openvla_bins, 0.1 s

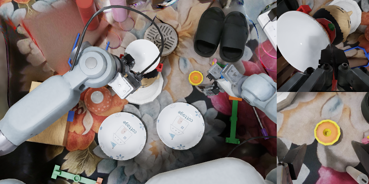R 253 -46 1403, -38 -13 91, 65 -74 16, 72. L -25 -73 1134, 26 -6 96, -71 67 23, 2. Camera 1436, 0 -21 -98

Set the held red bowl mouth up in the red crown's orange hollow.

128 128 128 128 128 128 186 128 129 129 128 128 128 0
